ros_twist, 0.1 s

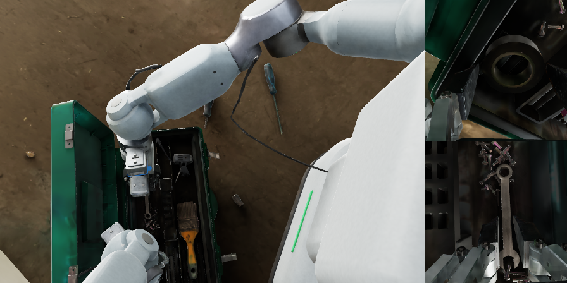R 439 80 145, -13 41 -90, 87 49 10, 17. L 342 258 158, -2 16 -99, -43 -89 -13, 65. Camera 218 146 1100, 11 -28 -95, -93 -37 0

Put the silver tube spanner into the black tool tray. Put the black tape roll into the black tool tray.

right_twist: {linear: {x: 0.009, y: -0.001, z: 0.024}, angular: {x: 0.00, y: 0.00, z: 0.00}}
right_gripper: {position: 0.024}
left_twist: {linear: {x: 0.000, y: 0.000, z: 0.000}, angular: {x: 0.00, y: 0.00, z: 0.00}}
left_gripper: {position: 0.073}
